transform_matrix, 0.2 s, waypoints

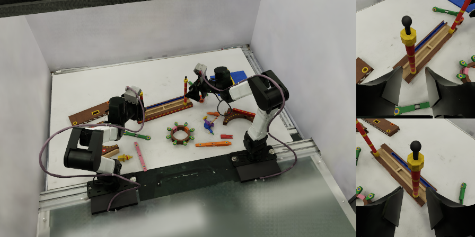R 346 -103 130, 54 80 -26, 83 -56 0, 42. L 298 137 132, 76 -59 -27, -62 -79 0, 43. Camera -595 162 1148, 61 -14 -78, -22 -98 0
right matrix: 0.151 0.825 0.544 0.346 0.215 -0.565 0.797 -0.103 0.965 -0.003 -0.263 0.130; gripper: 0.042
left matrix: 0.212 -0.616 0.758 0.298 -0.166 -0.787 -0.594 0.137 0.963 0.000 -0.269 0.132; gripper: 0.043

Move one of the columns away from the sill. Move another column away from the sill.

right matrix: 0.148 0.817 0.557 0.354 0.211 -0.576 0.789 -0.096 0.966 0.000 -0.258 0.129
left matrix: 0.210 -0.587 0.782 0.308 -0.156 -0.810 -0.566 0.132 0.965 -0.003 -0.262 0.130; gripper: 0.042
